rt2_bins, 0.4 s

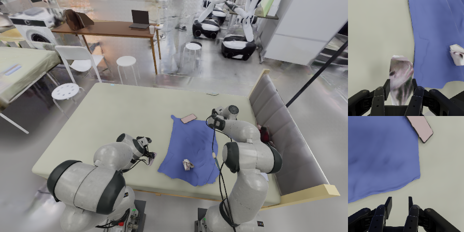R 709 -340 677, 37 2 -93, 92 -9 37, 35. L 360 190 613, 11 -40 -91, -22 -90 37, 46. Camera -57 -1 1655, 63 4 -77, 10 -99 3

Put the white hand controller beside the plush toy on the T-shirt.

0 128 128 128 128 128 128 155 129 90 128 129 125 113 236
